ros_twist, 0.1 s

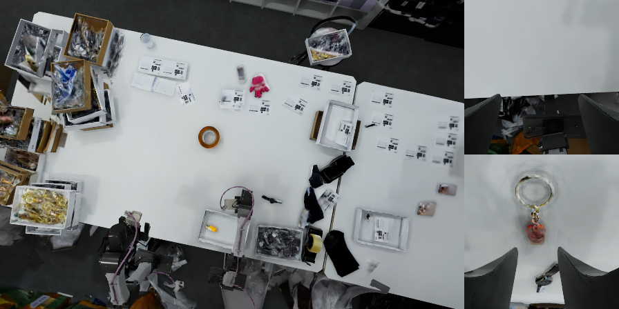R 474 -247 37, 3 0 -100, 97 23 2, 45. L 280 272 307, 48 -2 -88, -2 -100 1, 87. Camera 658 -103 1503, 5 2 -100, 23 -97 0

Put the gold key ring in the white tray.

right_twist: {linear: {x: -0.002, y: 0.001, z: -0.020}, angular: {x: 0.00, y: 0.00, z: 0.00}}
right_gripper: {position: 0.046}
left_twist: {linear: {x: 0.000, y: 0.000, z: 0.000}, angular: {x: 0.00, y: 0.00, z: 0.00}}
left_gripper: {position: 0.087}
